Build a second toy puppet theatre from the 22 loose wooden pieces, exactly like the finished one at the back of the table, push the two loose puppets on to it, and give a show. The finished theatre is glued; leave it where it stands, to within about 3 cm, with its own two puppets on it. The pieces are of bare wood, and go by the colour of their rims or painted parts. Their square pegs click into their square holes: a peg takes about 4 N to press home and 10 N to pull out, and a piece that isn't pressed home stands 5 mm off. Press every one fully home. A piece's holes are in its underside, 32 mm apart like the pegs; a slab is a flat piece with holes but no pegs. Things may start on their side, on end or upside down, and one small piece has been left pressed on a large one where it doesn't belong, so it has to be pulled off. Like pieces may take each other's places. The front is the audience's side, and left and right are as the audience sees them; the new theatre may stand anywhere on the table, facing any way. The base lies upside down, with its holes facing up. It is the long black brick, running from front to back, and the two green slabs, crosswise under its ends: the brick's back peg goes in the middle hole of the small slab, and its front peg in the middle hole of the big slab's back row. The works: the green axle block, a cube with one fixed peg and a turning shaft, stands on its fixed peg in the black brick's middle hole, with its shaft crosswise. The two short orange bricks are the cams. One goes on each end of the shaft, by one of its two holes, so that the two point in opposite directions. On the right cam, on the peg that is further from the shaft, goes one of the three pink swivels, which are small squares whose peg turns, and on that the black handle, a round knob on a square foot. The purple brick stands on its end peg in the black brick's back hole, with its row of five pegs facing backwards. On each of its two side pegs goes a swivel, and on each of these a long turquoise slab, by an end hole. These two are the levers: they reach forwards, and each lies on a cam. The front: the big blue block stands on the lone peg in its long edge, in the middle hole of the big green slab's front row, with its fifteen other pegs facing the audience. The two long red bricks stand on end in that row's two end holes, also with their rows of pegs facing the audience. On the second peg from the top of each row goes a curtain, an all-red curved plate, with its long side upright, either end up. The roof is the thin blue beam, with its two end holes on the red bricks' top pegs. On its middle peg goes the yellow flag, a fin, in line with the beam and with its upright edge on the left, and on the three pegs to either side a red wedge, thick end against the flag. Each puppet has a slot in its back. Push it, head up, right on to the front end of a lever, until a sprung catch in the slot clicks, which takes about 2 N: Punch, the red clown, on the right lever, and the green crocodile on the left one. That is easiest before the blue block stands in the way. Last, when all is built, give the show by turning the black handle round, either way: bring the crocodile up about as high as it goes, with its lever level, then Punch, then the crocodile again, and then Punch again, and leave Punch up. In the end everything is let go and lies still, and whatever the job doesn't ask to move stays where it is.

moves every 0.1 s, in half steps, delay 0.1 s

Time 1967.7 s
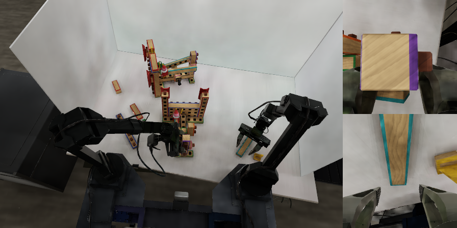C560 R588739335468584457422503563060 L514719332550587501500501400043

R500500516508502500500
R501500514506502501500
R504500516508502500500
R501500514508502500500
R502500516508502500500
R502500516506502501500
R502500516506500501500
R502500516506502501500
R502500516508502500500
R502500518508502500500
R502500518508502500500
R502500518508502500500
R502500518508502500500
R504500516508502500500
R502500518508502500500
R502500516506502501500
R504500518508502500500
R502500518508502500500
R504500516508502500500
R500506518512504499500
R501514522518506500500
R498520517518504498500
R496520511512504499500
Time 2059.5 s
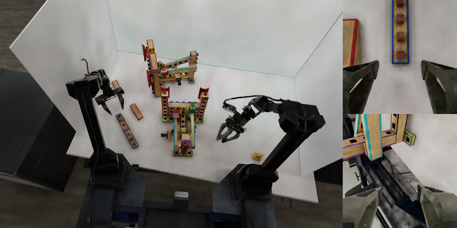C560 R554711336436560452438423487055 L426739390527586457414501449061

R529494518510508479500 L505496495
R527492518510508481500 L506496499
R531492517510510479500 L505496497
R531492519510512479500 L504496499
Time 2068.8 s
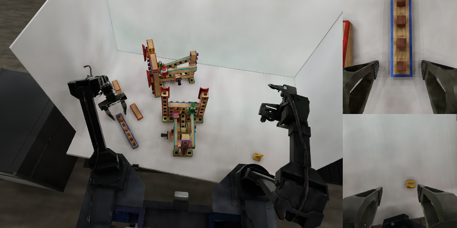C560 R601687346508598517407502536055 L429747386527586457414501448061

R503494512 L503502495
R505496511 L503502495
R505496511 L503502497
R503498512
R503496512
R505496511
R505496511
R505496511
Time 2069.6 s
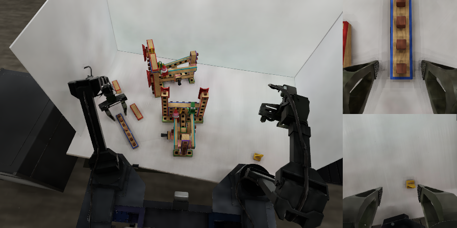C560 R601687346508598517407502536055 L429747386527586457414501448061

R505494513
R505496511
R505496511
R503496512
R505494511
R505498511
R505496511
R505496511
R505496511
R505498511
R505496511
R503494512
R505496511
R503496512
R503496512
R505496511
R503494514
R503496512 L496502499
R505496511 L493502497
R505496511 L492502500
R505494513 L490504500
R505494511 L491504496
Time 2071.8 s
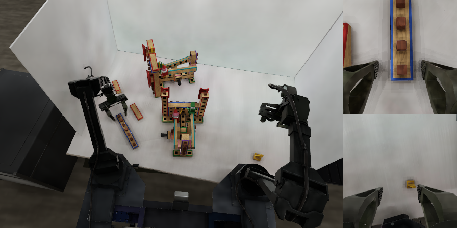C560 R601687346508598517407502536055 L429748385527586456414501449061

R505496511 L490502500
R503496512 L492500500
R505494513 L493502497
R503496512 L492500500
R505496511 L492500500
R505496511 L491500498
R505496511 L492500500
R505494513 L492500502
R503494512 L492500500
R505496511 L492500500
R503498512 L494500499
R503496512 L492500500
R503496512 L492500500
R505494511 L492500502
R503496512 L492500502
R503496512 L492502502
R502496510 L492502500
R505496511 L492500500
R505498511 L494502499
R505496511 L494500499
R503496512 L492500500
R503496512 L494502499
R503496512 L492500500
R505496511 L494500499
R505496511 L493502497500498500460
R505496511 L492500500500498500460
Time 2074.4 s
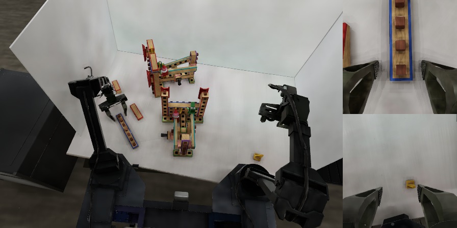C560 R601687346508598517407502536055 L429748385527586456414501450054

R505494511 L492502500500498500460
R503496512 L494500499502498500470
R505496511 L494502499500498500470
R503496512 L494500499500498500470
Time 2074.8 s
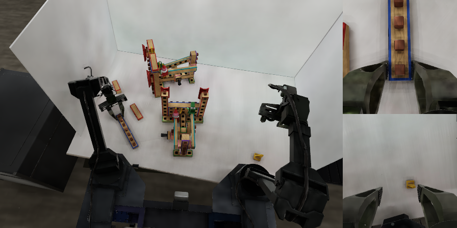C560 R601687346508598517407502536055 L429748385527586456414501450031

R503496512 L494502499
R505496511 L496500499
R505496511 L494500499
R503498512
R503496512 L494502499
R503496512 L494500501
R505496511 L494500501
R503496512 L494500501
R505496511 L494502499
R505496511 L494500501
R503496512 L496502499
R503496512 L496500499
R503496512 L496502499
R503496512 L494500501
R505496511 L494502499
R505496511 L496498501
R505496511 L494500501
R505498511 L496500499
R503496512 L494500501
R503496514 L494500501
R503496512 L496500501
R503496512 L494500501
R503496512 L496502499
R503496512
R503496512 L496500501
R502500516499494496506 L494502499
R497500521494484493506 L496500501
R496502528493474489500
R495502530491466486500 L494500499
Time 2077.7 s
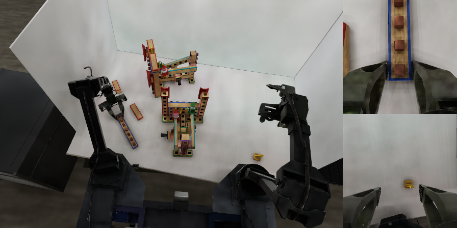C560 R601688346510598515405505531060 L429748385527586456414501450031

R496498534492464481500 L494500501
R494496536492462481500 L494500501
R492496537491460479500
R493496539491460479500 L496500499
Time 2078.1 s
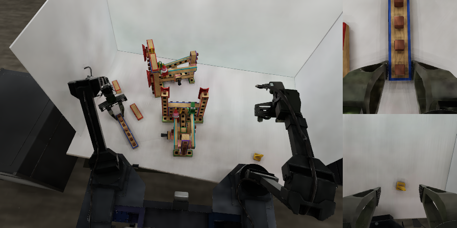C560 R600688349517598510402516509060 L429748385527586457414501450031

R489496540491460479500 L496502499
R489496542491460479500
R485494542494460481500 L494500501
R484492545493460479500 L496500501
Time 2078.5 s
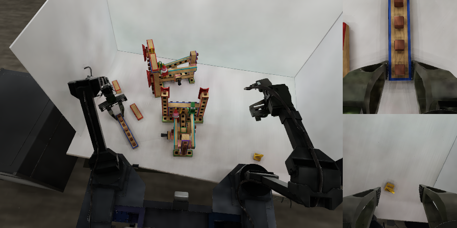C560 R599689353526596508405527483060 L429748385527586457414501449031

R481494543494462481500 L496502499
R480492546494460481500 L494500501
R486492536499474486500 L494500501
R483492535499476486500 L496502499
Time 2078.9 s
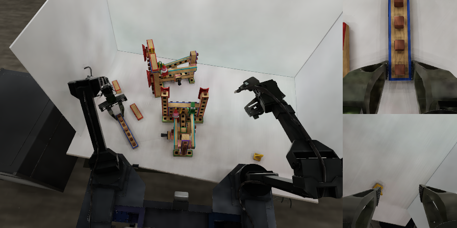C560 R597688358535593510416536460060 L429748385527586457414501449031

R480492538497472486500 L494500501
R482492537499474488500 L496502499
R477494534499474488500 L496500499
R478492536499472486500 L494500501
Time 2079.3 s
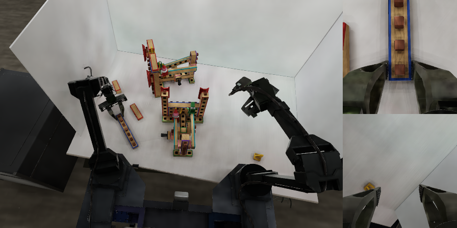C560 R595688362540591512426540447060 L429748385527586457414501449031

R476492536499474486500 L496502499
R474492537499474486500
R474492537499472486500 L496500501
R472492537499472486500
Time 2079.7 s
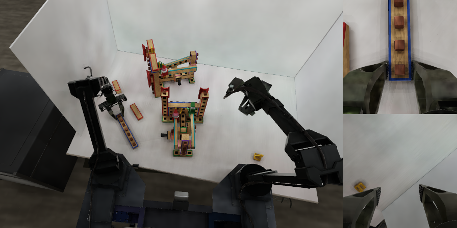C560 R592687366546588516439544434060 L429748385527586457414501449031

R469492536499474486500 L494500499
R465490537501472487500 L496500501
R465488537501472487500 L494500501
R465490537501472487500 L496500501
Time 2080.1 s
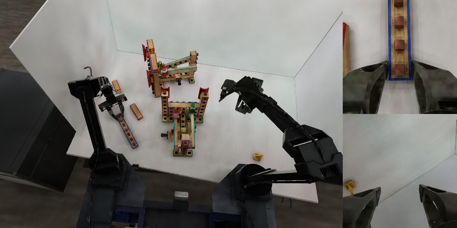C560 R589687370550584521454546424060 L429748385527586457414501449031

R465490537501474485500 L494500501
R463490535501474487500
R469492528502480491500 L496502499
R469490528502482491500 L494502501
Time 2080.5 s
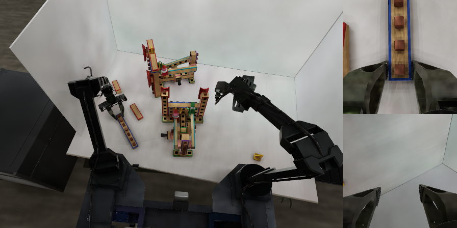C560 R585686373553580527470548418060 L429748385527586457414501449031

R466490529502478489500
R462490529501476487500 L496500501
R465492527502480491500 L496500499
R465492527502480491500
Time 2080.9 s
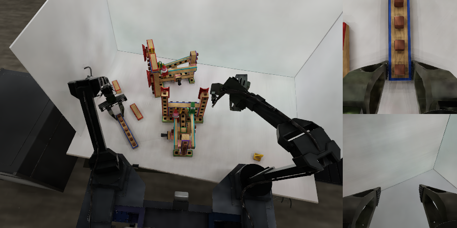C560 R581685376555577532483548414060 L429748385527586457414501449031

R463490527502480489500 L496500501
R457490528502478489500
R461490526502478489500 L496500499
R463490525504478491500 L497498503
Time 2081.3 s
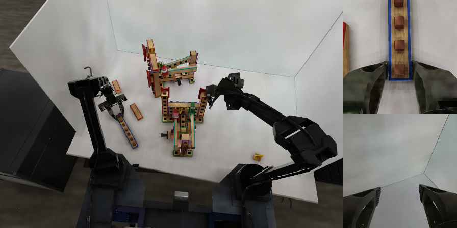C560 R576684379556574537496547412060 L429748385527586457414502449031

R459490526504478491500 L496500501
R456490525502478489500
R454490525502478489500
R456490523504480491500
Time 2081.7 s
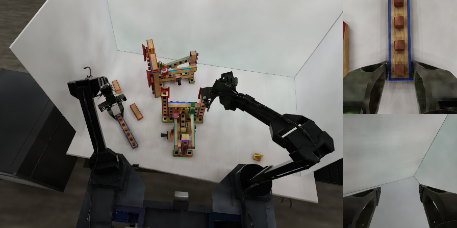C560 R572684382556570543510546412060 L428748385527586457414502449031

R456488521504480491500
R454488521504478489500
R456488521504478489500
R463490517504484493500
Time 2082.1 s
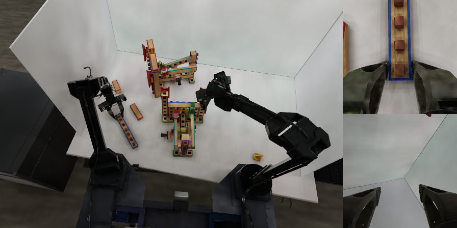C560 R566683384556567549523545414060 L428748385527586457414502449031

R465490516505486495500
R459490516504484493500
R455490517504480491500
R451488518504478491500
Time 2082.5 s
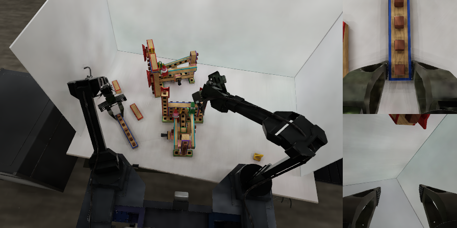C560 R562682386555564554533543416060 L428748385527586457414501449031

R458490514503482493500
R458490514504484493500
R458488514505484495500
R456488512504484493500
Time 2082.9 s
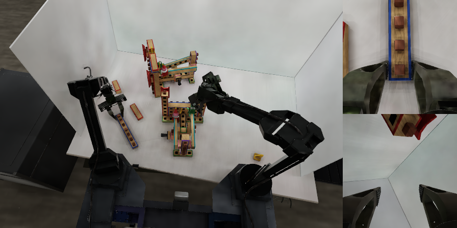C560 R557681387553561559543541419060 L428748385527586457414501449031

R460490511504484493500
R459492510505484495500
R463492511503486495500
R469492509503490497500
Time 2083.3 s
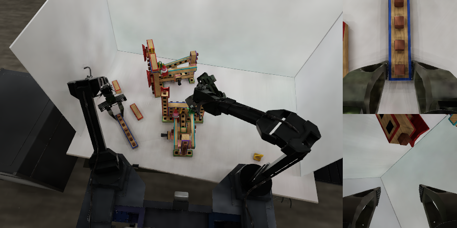C560 R553681388552558563551538423060 L428748385527586457414501449031

R469490509504490499500
R469492507503490497500
R469492507503490497500
R469490507506490499500
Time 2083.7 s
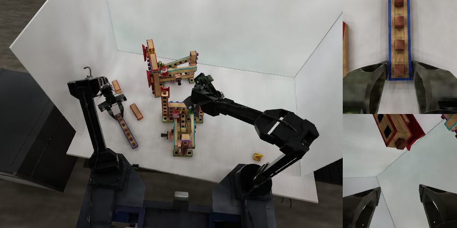C560 R550681388550557565555537425060 L428748385527586457414501449031

R471492507504490499500
R471490507504490499500
R472494504504492499500
R473492506504492499500
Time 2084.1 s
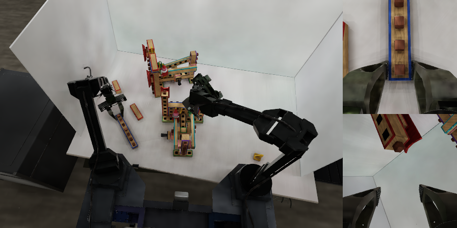C560 R548680389549555567559536427060 L428748385527586457414501449031

R473492506504492499500
R471494507504492499500
R470492505504492499500
R470492505504490499500
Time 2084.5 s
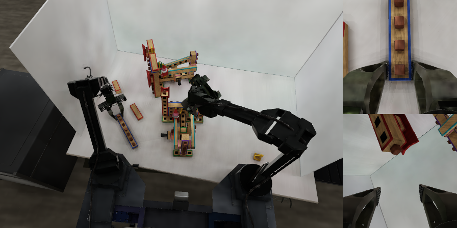C560 R546680389548554569561535429060 L428748385527586457414501449031

R473492506506490499500
R475492506504492499500
R477492505504492499500
R481494505504494501500
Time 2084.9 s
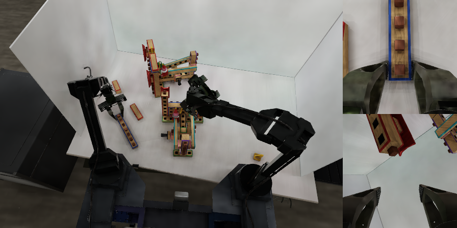C560 R545680389547553570564534431060 L428748385527586457414501449031

R482492504
R484496504
R484496504
R482496504
R484496502
R484496502
R484494504
R482494504
R484496502
R484494502
R482496502
R482494502
R484496504
R484494504
R484494504
R484494504
R484494504
R486494503
R484496504
R484494504
R484496504
R486496503
R482494504
R472494502504492499500
R460492503503488495500
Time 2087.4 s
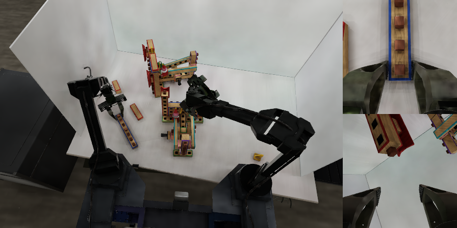C560 R544680389547553571565534432060 L428748385527586457414501449031

R451490503504482493500
R448488504506482492500
R447488502506482492500
R460490503505486495500
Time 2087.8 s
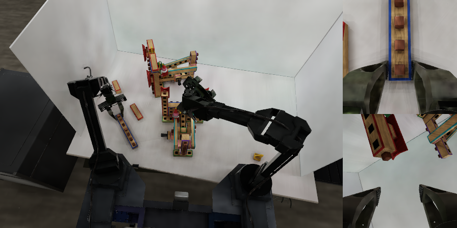C560 R539679389544550575572531438060 L428748385527586457414501449031

R460488503505486497500
R455488502505484495500
R451490499504484493500
R446488498505482495500
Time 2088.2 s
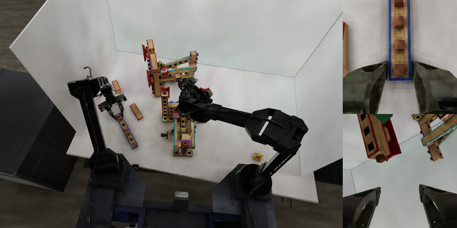C560 R534679389541547578578527443060 L428748385527586457414501449031

R449488500507482494500
R457488500505486495500
R454490498505484495500
R452488497507484496500
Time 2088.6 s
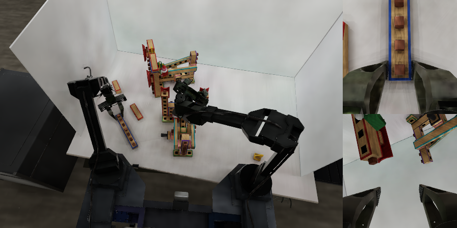C560 R529678389537544582583524449060 L428748385527586457414501449031

R450490495507482494500
R448490496504482493500
R448492496504482493500
R454488494505484497500
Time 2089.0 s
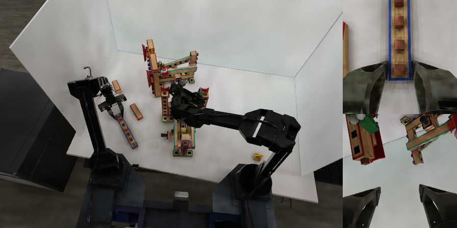C560 R523678388533541585588520457060 L428748385527586457414501449031

R451490493507486496500 L501494498
R449490491507484494500 L500486502
R449492491507484494500 L499482502
R448488489507484494500 L501476506504498501490
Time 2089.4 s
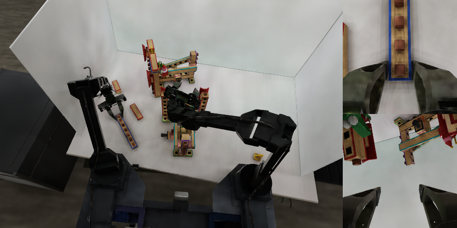C560 R518678387528538588592517463060 L428748385527586456414501449031

R448490489507482494500 L500470510
R450492489505484495500 L502468510
R452494489505484495500 L502464508
R452490489507484494500 L502460508
